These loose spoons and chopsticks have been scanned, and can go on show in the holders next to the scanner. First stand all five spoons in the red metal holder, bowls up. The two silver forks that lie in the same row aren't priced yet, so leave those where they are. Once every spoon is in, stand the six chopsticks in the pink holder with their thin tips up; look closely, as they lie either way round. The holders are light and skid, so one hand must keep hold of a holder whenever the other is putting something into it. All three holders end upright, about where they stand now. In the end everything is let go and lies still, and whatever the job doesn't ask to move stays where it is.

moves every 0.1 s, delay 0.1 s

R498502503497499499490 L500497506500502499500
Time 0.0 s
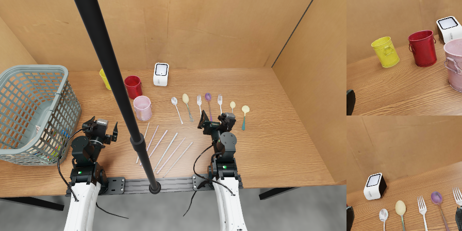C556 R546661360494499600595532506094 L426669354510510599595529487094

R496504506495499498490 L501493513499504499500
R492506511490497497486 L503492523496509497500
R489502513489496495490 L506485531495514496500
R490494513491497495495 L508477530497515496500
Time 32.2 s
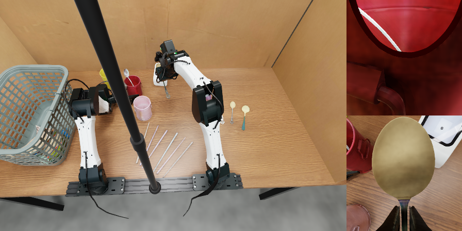C556 R486670423465583544587512547009 L442705429579513560561499421089

R458483505512490507492
R461485505511491507492
R459485505511490507492
R457485507512490507492
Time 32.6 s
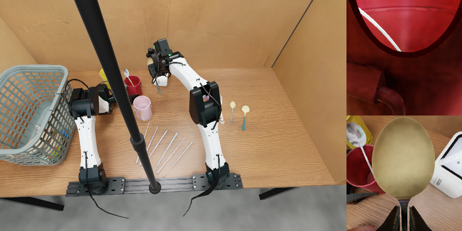C556 R473662427453571552581512557009 L442705429579513560561499421089

R458488507511491506492
R455491509512490507492
R452497513512490507492
R457508511509491505492
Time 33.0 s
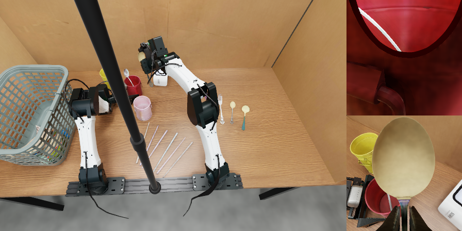C556 R463654429443558558576510564009 L442705429579513560561499421089

R455513510509490505492
R452511511511490506492
R457509510510491505492
R456512508510490505492
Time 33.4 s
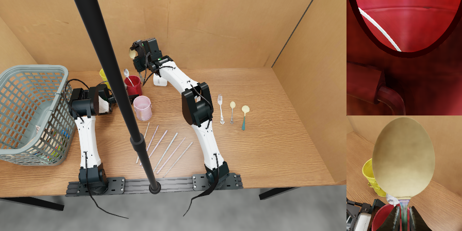C556 R452652433434544561570507571009 L442705429579513560561499421089

R453513510512490507492
R461528506510491505492
R472546499505492502492
R485561493500495499492
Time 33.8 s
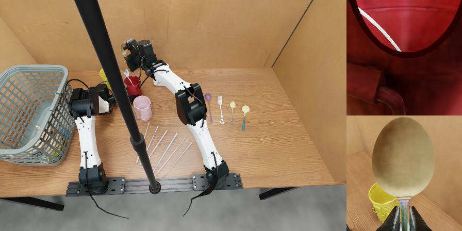C556 R441649437426527561564501577009 L442705429579513560561499421089

R494574490496496497492
R498572489494497496492
R499558489496498497492
R499546491497498498492
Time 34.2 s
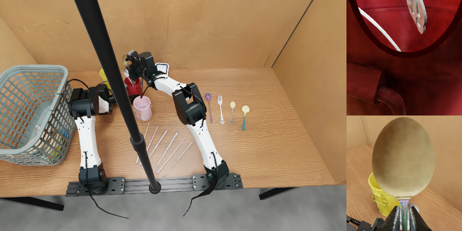C556 R441664435424527559562501579009 L442705429579513560561499421089

R500542492497499498492
R500536494498499498492
R500533494498499498492
R499531495497499498492
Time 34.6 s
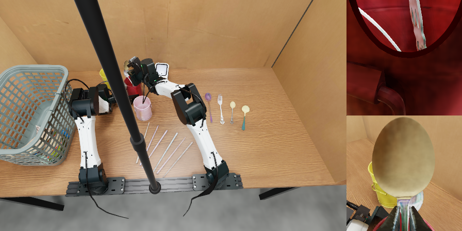C556 R442672433424527559561501579009 L442705429579513560561499421089

R499530495497499498492
R499529495
R499531495497499498492
R499532495497499498492
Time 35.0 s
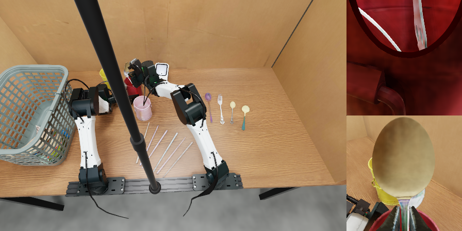C556 R442673432424527559561501579009 L442705429579513560561499421089

R499530495498499498492
R498529496497499498492
R498528496497499498492
R497526496497499498492
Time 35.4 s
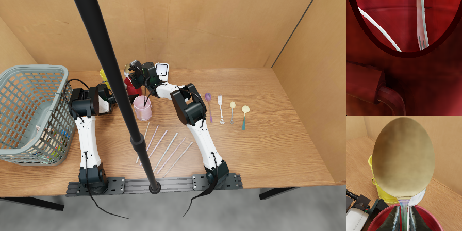C556 R442675432423526559561500579009 L442705429579513560561499421089

R497527496497499498492
R498527496497499498492
R498526497497499498492
R499522498497499498492
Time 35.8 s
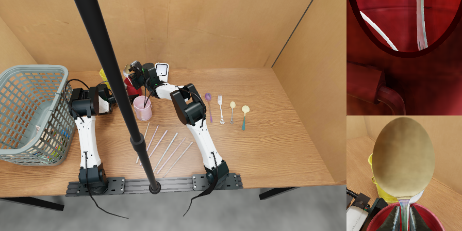C556 R442677432423527558561500579009 L442705429579513560561499421089

R500513499
R500503500
hold
hold
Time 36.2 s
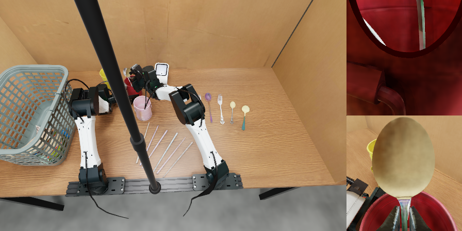C556 R442682431423529557560501580009 L442705429579513560561499421089

R499499500500500500514
R499499500500500500512
R500499500500501500509
hold
